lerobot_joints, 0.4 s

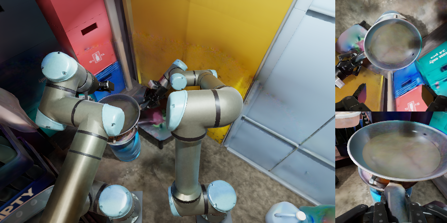R joints 91 -65 98 -100 -49 -302, 514 111 429, -30 66 -69, 91 42 0, 29. L joints 72 -127 111 -103 -82 -15, 375 266 740, 49 -1 -87, 0 100 -1, 88. Camera -164 16 1366, 56 -3 -83, -5 -100 0
{"right_j1.pos": 91.0, "right_j2.pos": -65.1, "right_j3.pos": 98.0, "right_j4.pos": -100.1, "right_j5.pos": -49.2, "right_j6.pos": -302.3, "right_grip.pos": 34, "left_j1.pos": 72.4, "left_j2.pos": -126.6, "left_j3.pos": 111.3, "left_j4.pos": -103.4, "left_j5.pos": -82.3, "left_j6.pos": -15.3, "left_grip.pos": 100}

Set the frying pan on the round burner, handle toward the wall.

{"right_j1.pos": 93.1, "right_j2.pos": -60.8, "right_j3.pos": 91.4, "right_j4.pos": -92.2, "right_j5.pos": -52.8, "right_j6.pos": -311.0, "right_grip.pos": 0, "left_j1.pos": 72.4, "left_j2.pos": -126.6, "left_j3.pos": 111.3, "left_j4.pos": -103.4, "left_j5.pos": -82.3, "left_j6.pos": -15.3, "left_grip.pos": 100}
